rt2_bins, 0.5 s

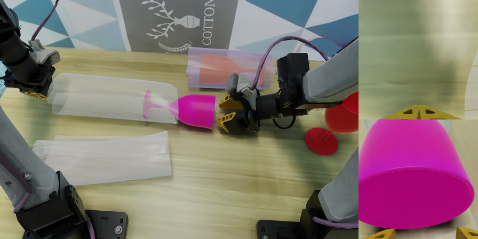R 281 -69 31, 14 87 -47, 99 -16 0, 43. L 307 391 48, 0 0 -100, -7 -100 0, 0. Camera -82 1 551, 54 6 -84, 6 -100 -3

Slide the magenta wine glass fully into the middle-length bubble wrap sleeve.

0 138 154 134 148 120 122 213 128 128 127 128 128 128 255
